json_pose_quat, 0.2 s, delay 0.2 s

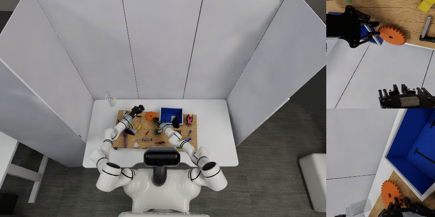R 503 47 119, 67 45 -59, -48 -34 -81, 20. L 564 152 229, 81 -53 -24, 38 80 -47, 15. Camera -162 13 1510, 48 -2 -87, -1 -100 2
{"right": {"position": [0.503, 0.047, 0.119], "rotation": [0.399, -0.789, 0.414, -0.215], "gripper": 0.020}, "left": {"position": [0.564, 0.152, 0.229], "rotation": [0.530, 0.031, 0.786, -0.318], "gripper": 0.015}}

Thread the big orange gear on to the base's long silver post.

{"right": {"position": [0.509, 0.053, 0.113], "rotation": [0.401, -0.788, 0.415, -0.213], "gripper": 0.019}, "left": {"position": [0.564, 0.153, 0.229], "gripper": 0.014}}
